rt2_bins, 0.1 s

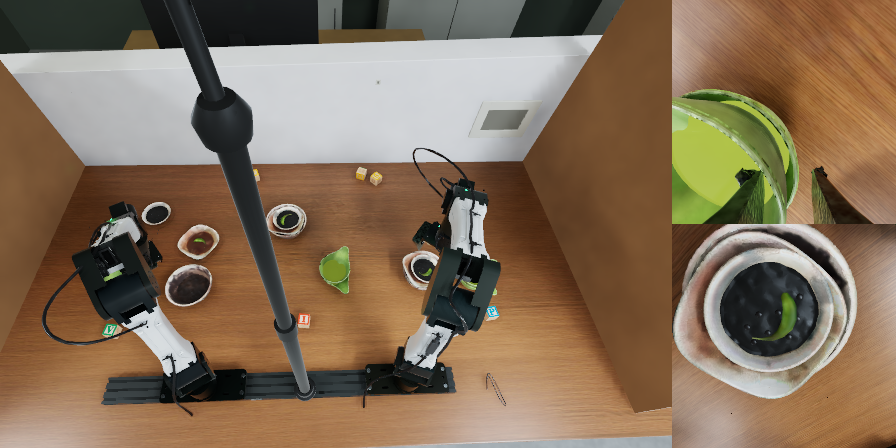R 282 -352 144, 0 0 -100, -63 -77 0, 100. L 301 467 57, -1 31 -95, 63 -74 -25, 23. Camera -175 -49 995, 55 -4 -83, -4 -100 2

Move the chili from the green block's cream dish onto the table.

0 128 128 128 128 128 128 1 128 128 128 128 128 128 193
